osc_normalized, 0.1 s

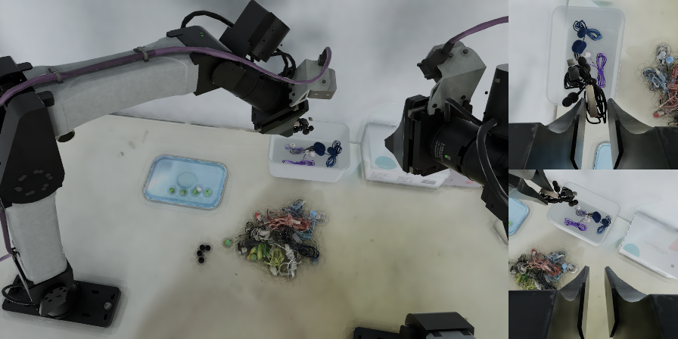R 254 -214 271, 75 44 -50, 49 -87 -3, 16. L 339 -53 168, 19 -67 -71, -98 -15 -13, 23. Camera -107 -58 715, 53 8 -85, 16 -99 0

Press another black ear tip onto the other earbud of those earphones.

[0.010, -0.046, 0.000, 0.000, 0.004, -0.032, 0.62, 0.033, -0.036, -0.010, 0.000, -0.001, -0.007, 0.72]
